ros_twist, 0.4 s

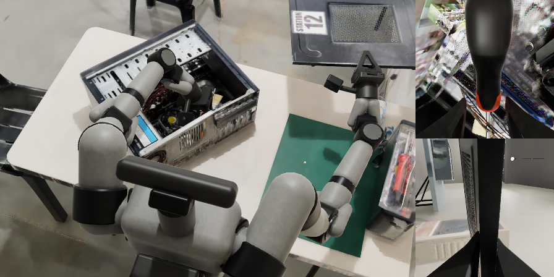R 659 -305 288, 96 20 21, -21 -3 98, 11. L 509 110 49, 5 -36 -93, -2 93 -36, 41. Camera -266 -126 1242, 49 14 -86, 28 -96 0

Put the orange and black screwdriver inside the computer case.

right_twist: {linear: {x: 0.000, y: 0.000, z: 0.000}, angular: {x: 0.00, y: 0.00, z: 0.00}}
right_gripper: {position: 0.000}
left_twist: {linear: {x: 0.004, y: 0.005, z: 0.029}, angular: {x: 0.01, y: 0.00, z: 0.00}}
left_gripper: {position: 0.042}
